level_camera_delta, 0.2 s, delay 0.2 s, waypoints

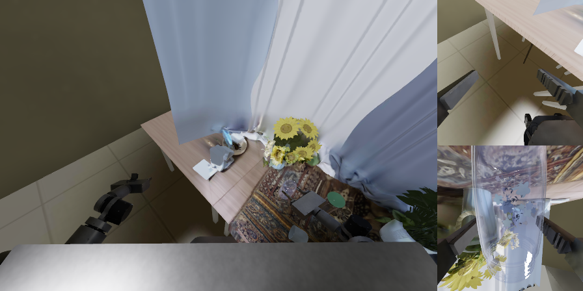R 392 778 359, -45 30 84, -88 1 -48, 68. L -426 757 410, 0 70 72, 100 -2 3, 78. Base. Camera 870, 0 75 66, 100 0 0

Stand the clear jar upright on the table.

R498511499501501504459 L500500500500500500499 B500500500
